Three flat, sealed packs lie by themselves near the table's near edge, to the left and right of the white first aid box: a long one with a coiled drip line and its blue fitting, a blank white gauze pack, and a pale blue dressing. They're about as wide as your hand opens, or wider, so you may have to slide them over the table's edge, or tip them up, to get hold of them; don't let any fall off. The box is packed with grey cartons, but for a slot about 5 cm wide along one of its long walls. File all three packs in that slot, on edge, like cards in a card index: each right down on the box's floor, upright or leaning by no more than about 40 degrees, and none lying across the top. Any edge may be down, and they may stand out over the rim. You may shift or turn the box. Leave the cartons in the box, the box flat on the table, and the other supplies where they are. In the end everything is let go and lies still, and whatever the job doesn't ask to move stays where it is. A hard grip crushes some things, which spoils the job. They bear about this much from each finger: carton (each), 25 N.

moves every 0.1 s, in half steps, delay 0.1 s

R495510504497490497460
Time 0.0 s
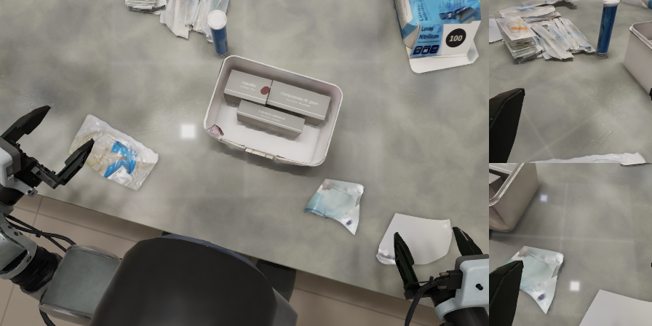C586 R567628234492560579600503508082e548624173 L433629273559526577580497440082e431639208

R488520508492480494460
R486526510489474493463
R486528510489474491482
R486530510490474488493e504474480
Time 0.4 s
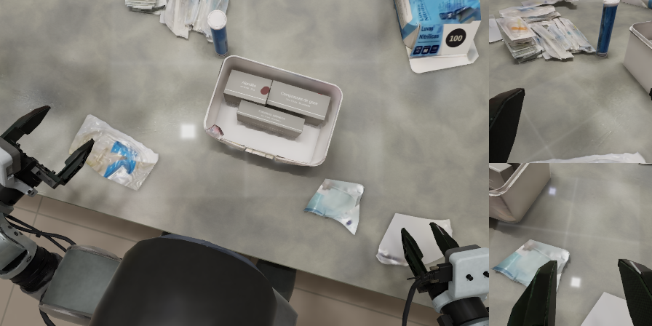C586 R565631235484563576598501519035e548624172 L433629273559526577580497440082e431639208

R486530508492474486500e506470477
R484518509496480493500
R485514513499480490500
R484518511496478487500
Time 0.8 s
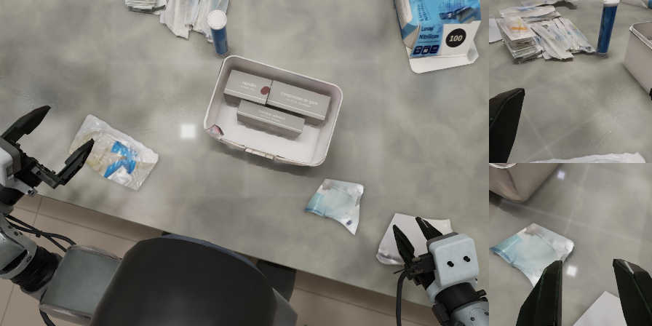C586 R563636236479568570595496532032e549620169 L433629273559526577580497440082e431639208

R484526511495476483500
R493518506496484487500e506480492
R493520504497484484500e505480490
R488520508497480482500
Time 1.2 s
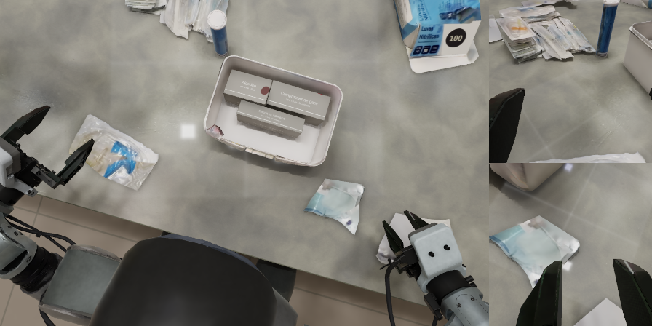C586 R561640238477572566590490543032e550619169 L433629273559526577580497440082e431639208

R481522512501476481500
R484526511499476477500
R484526509501476475500
R486524508501478477500
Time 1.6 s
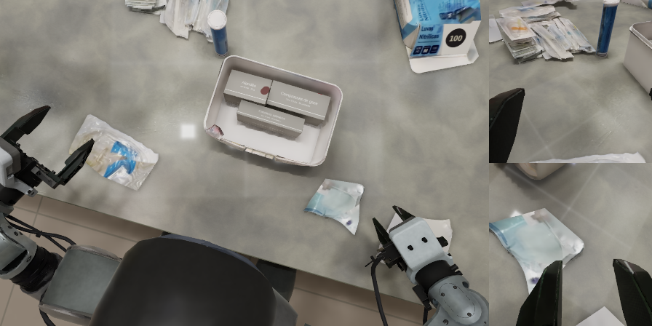C586 R558644240476574562582482554032e550617168 L433629273559526577580497440082e431639208

R486522508503476474500
R484524509504476472500
R487520506505480474500
R485520506507476473500
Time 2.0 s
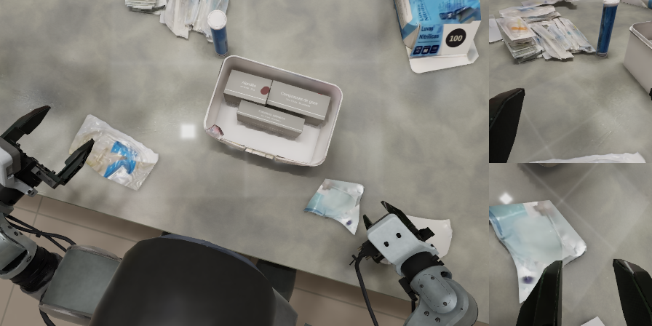C586 R555648241479577561571470563032e550617168 L433629273559526577580497440082e431639208

R484520509508474472500
R485516506506478477500
R487514506508480477500
R487514506509478474500
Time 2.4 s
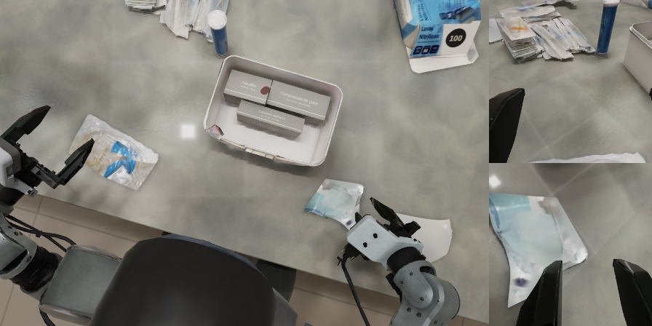C586 R553652242482577561558458570032e549617167 L433629273559526577580497440082e431639208

R487514506510480478500
R489514505510478478500
R488512503510478478500
R488512503511478480500
